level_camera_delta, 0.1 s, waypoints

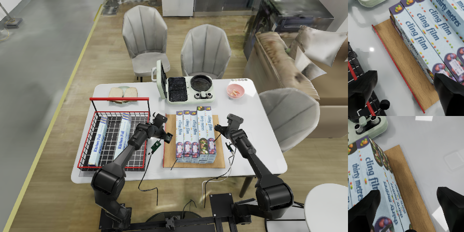R 274 859 492, 5 80 60, 93 18 -32, 84. L -71 869 491, 30 84 44, 82 0 -57, 83. Camera 1055, -1 82 57, 100 1 0

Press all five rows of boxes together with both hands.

done
